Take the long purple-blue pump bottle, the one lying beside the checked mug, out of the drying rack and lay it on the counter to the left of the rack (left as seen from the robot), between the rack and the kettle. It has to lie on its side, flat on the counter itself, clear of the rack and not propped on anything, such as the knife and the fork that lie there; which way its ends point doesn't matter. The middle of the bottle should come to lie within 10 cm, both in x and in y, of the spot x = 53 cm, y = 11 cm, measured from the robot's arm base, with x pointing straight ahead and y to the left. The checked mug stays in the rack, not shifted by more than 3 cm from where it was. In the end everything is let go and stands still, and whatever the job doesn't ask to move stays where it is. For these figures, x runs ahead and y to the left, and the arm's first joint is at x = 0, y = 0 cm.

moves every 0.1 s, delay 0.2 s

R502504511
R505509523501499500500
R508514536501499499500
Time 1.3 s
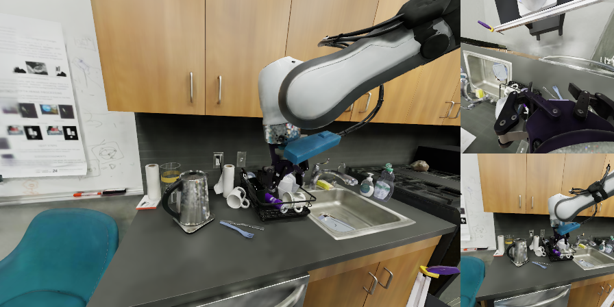C515 R544559350527596508413527460086e612458268

R511518546502498498500
R511519550501497498500
R509519551501496498495
R508518552501496498495
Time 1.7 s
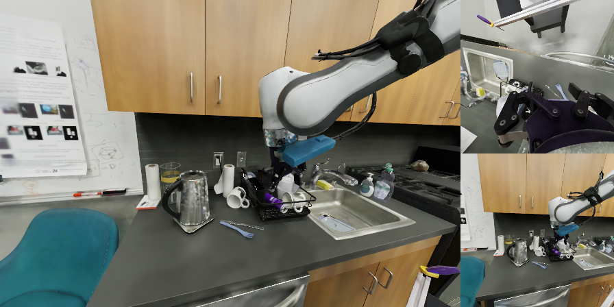C515 R546563358527596509413529460086e609457272

R508518553502496498500
R505512540501497498500
R505513540501496498494
R506513542502496498494
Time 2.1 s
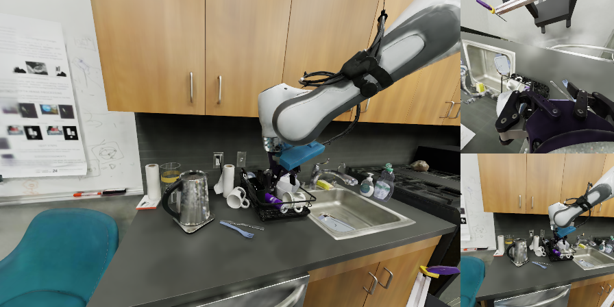C515 R549569371528595512414531459081e605457281

R508515548503495498495
R507512538502496498500
R507514540501496498494
R506515542501496498494
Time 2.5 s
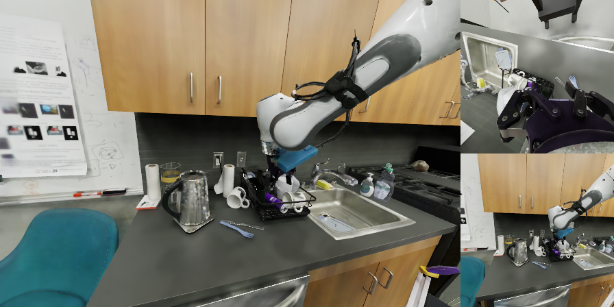C515 R551573381530594514416533457075e601457289

R507516548502496498495
R506513539502497499500
R506514538501497499500
R506512536501497499500
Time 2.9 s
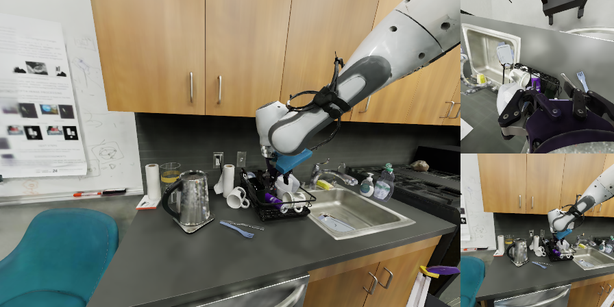C515 R553577391531594517417535456069e599459297

R506511535501497499500
R505510533501497499500
R504509528501497499500
R504507524501497499500
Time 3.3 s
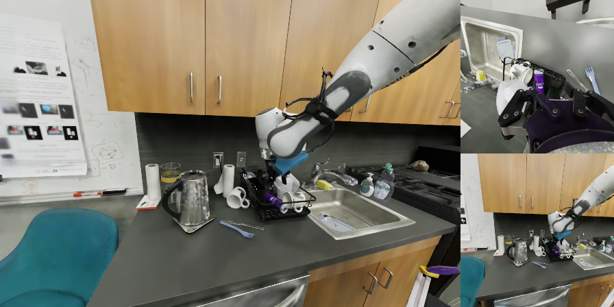C515 R555581399531593518418536455069e596460304

R503505521501497499500
R503504519501497499500
R503503518
R504503517
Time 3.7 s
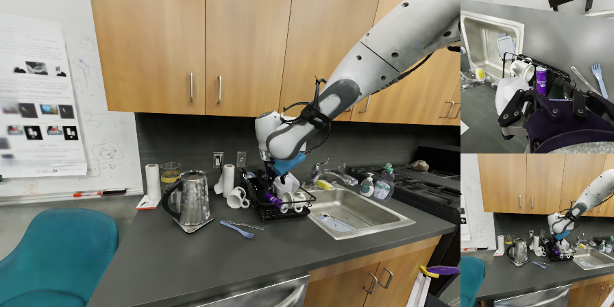C515 R556583404531593518419536455069e595462308

R504503517
R504503515
R503502513
R503501510
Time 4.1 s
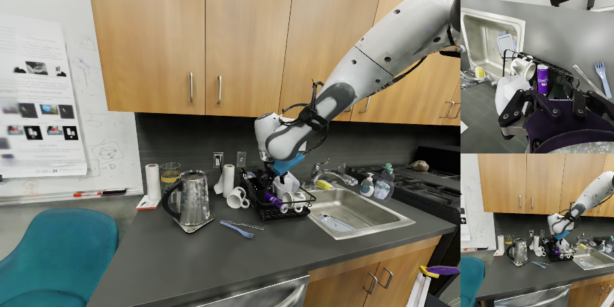C515 R556584407531593519419537455069e595463310

R502500509
R502499508
R503499507
R503499507
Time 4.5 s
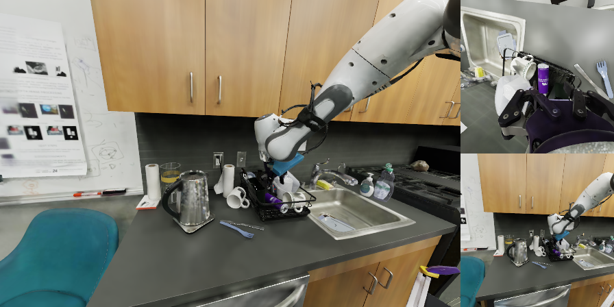C515 R556585408531593519419537454069e594463311

R503499507
R503499507
R503499507
R503499507
R503499506
R502500504
R500500502
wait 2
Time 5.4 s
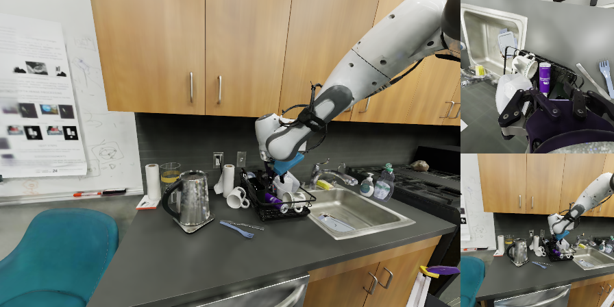C515 R557585410532593520420537453069e594463312

hold
R502511503501499498495
R505523506502498496495
R508536508502497495495
R511545510502498495500
R509541508502499496500
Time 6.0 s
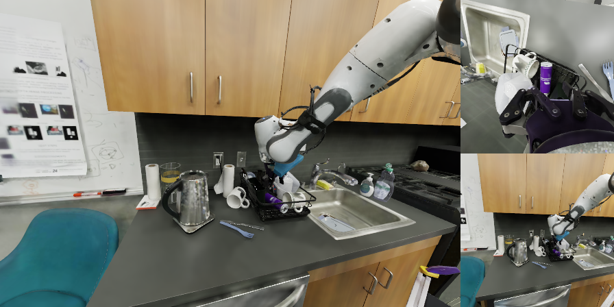C515 R558587411533592521422540451064e594464314

R510540508502501498500
R508535508502502499500
R508531509502503500500
R505522507502503500500
